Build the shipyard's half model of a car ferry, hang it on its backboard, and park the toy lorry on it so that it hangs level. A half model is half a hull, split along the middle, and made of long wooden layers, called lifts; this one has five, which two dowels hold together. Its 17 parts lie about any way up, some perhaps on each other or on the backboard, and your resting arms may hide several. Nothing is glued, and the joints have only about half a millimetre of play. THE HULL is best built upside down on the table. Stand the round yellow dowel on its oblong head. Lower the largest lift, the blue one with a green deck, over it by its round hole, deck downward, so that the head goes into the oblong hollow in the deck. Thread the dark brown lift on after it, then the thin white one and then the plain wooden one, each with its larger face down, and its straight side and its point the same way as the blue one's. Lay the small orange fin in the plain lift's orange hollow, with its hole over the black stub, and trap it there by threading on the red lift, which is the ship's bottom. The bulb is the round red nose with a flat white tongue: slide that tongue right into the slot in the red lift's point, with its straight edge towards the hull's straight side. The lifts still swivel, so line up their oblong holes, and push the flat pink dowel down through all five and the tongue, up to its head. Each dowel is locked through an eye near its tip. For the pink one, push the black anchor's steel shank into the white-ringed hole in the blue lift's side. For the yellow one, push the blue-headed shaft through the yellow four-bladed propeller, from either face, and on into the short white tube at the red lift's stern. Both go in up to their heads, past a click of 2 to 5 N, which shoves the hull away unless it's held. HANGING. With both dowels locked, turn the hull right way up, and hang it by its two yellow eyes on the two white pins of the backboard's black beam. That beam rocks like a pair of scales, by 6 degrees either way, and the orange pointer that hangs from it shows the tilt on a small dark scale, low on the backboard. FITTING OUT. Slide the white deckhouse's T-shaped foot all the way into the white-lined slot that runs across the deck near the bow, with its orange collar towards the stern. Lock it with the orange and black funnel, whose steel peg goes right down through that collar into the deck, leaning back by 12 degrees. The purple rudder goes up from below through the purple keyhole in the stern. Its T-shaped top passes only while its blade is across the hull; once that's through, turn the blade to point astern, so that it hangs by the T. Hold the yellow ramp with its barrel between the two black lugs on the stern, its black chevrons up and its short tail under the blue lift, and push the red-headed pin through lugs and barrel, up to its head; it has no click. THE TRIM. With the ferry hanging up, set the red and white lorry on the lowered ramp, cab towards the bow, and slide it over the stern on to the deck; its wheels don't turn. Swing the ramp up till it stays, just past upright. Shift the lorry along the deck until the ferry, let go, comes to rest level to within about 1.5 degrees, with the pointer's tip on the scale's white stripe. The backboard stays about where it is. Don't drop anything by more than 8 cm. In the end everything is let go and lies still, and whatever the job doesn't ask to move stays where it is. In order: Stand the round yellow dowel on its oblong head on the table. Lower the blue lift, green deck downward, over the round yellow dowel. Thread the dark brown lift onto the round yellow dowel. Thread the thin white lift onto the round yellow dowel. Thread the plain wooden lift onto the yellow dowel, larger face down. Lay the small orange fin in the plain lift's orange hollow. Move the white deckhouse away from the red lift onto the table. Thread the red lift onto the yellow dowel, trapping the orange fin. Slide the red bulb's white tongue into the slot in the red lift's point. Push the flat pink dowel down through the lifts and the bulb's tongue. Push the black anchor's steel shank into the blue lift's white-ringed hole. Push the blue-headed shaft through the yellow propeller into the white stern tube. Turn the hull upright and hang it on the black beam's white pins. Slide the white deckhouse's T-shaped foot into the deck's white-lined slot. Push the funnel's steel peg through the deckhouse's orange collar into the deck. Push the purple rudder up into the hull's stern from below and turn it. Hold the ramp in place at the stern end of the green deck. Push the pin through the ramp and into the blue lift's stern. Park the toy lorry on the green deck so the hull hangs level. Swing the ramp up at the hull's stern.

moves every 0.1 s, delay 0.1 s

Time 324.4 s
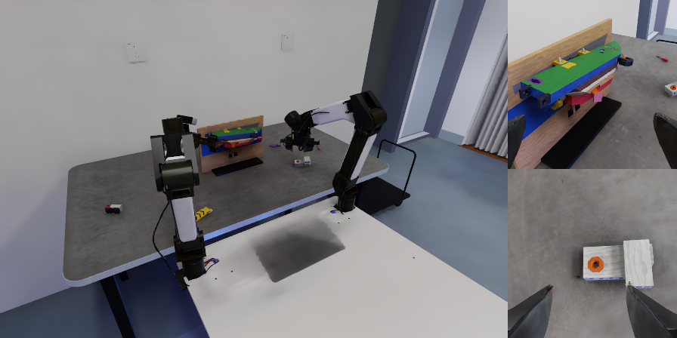C530 R557644543507581558599500489049 L462602492541522588590501457088

R510504501497499496500
R510504501496500497500
R512505501496500497500
R509502501497500498500
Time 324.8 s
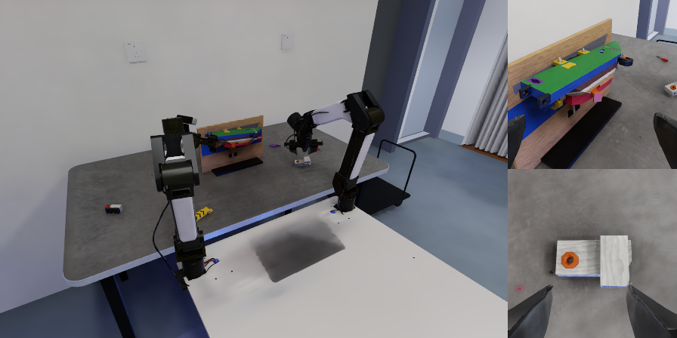C530 R562647543511584553599493491049 L462602492541522588590501457088

R507501501498500498500
R506501501499500498500
R506501502499500499500
R506501502499501499500
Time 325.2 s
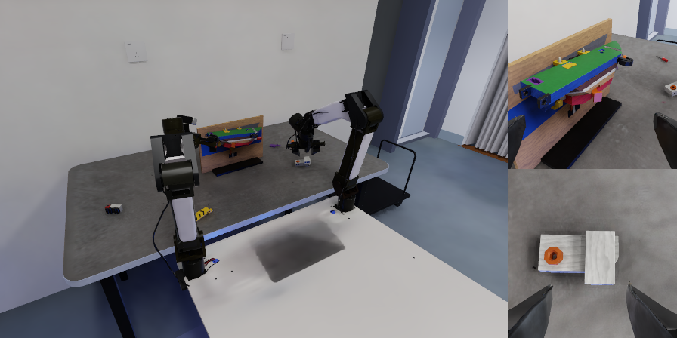C530 R564648543514585551599489492049 L462602492541522588590501457088

R505501501499501499500
R503500501
R501498502
R500497502
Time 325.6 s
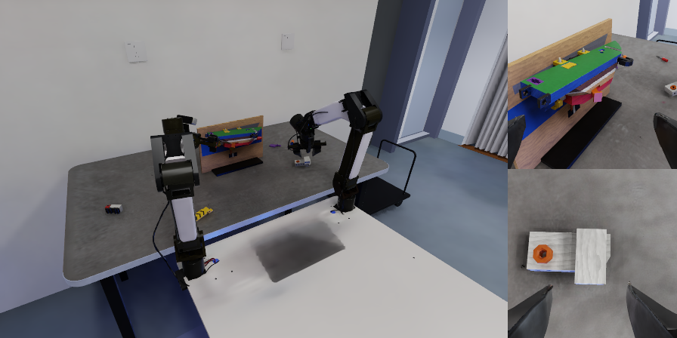C530 R566649542516586549599487492049 L462602492541522588590501457088

R500497502
R500497502
R500497502
R499497501
R499497501
R499498501
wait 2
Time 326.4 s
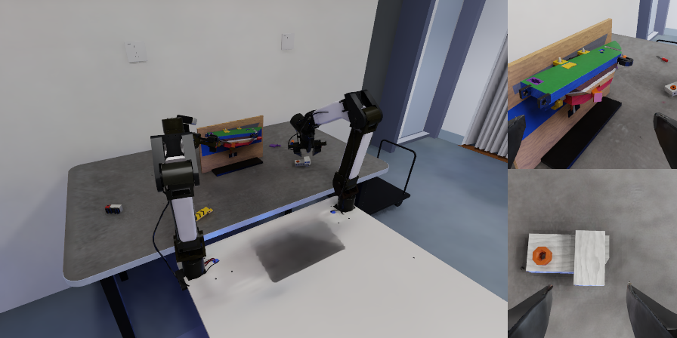C530 R566649543515585550599487491049 L462602492541522588590501457088

hold
R501507506
R502513510499500500500
R502513508
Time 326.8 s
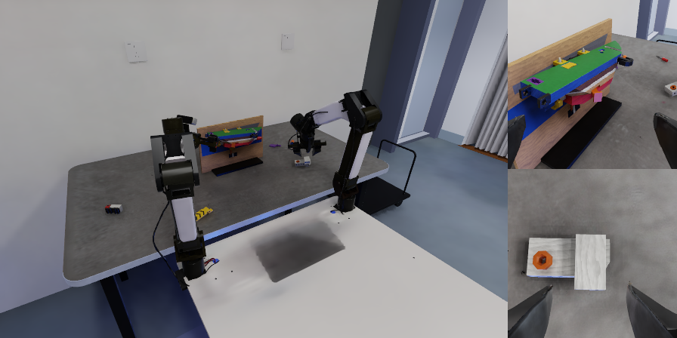C530 R566650545515585550599488490049 L462602492541522588590501457088

R502511506
R501510505
R501510504
R501508503
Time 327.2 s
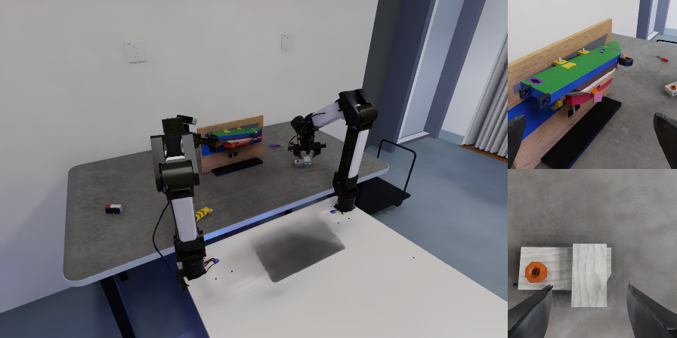C530 R567653547515586549599488490049 L462602492541522588590501457088

R501508503
R501508502
R501508502
R501509502
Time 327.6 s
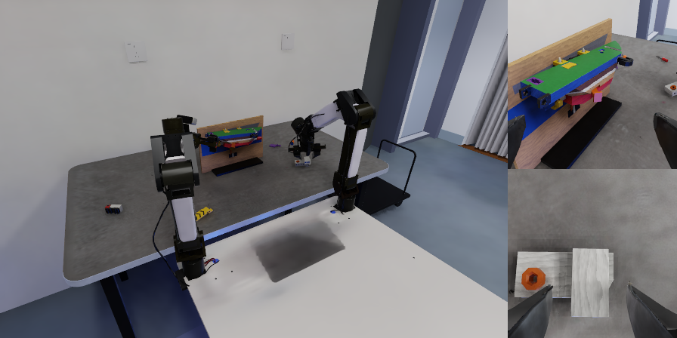C530 R567655548515586549599488490049 L462602492541522588590501457088

R501508502
R501505501
R500503500
R500503499499500499460
